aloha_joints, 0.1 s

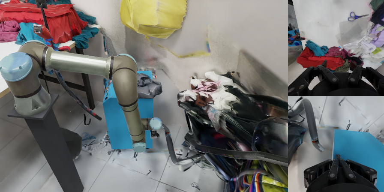R joints 10 12 70 -169 -51 -94, 396 -766 -519, 61 16 -78, -25 97 0, 0. L joints 72 -126 111 -103 -83 -14, 374 323 426, 48 -2 -88, 3 100 -1, 87. Camera -635 -864 652, 75 11 -65, 13 -99 -1
[1.259, -2.208, 1.940, -1.800, -1.450, -0.246, 1.00, 0.174, 0.203, 1.221, -2.948, -0.898, -1.648, 0.00]

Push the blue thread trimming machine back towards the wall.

[1.259, -2.208, 1.940, -1.800, -1.450, -0.246, 1.00, 0.184, 0.195, 1.206, -2.924, -0.890, -1.652, 0.00]
